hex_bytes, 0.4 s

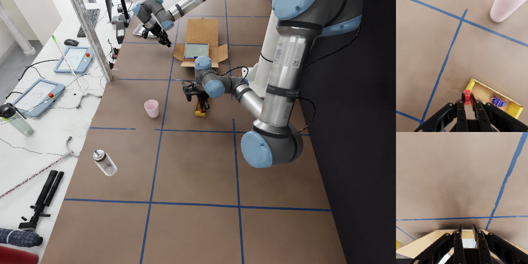R -210 965 1434, 57 82 -3, 6 0 100, 30. L 22 957 820, 0 100 0, -33 0 94, 20. Camera 1020, 0 82 57, 100 1 0

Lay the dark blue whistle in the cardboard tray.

800800800800800800A568019737EF7FC7FFB1DFFA
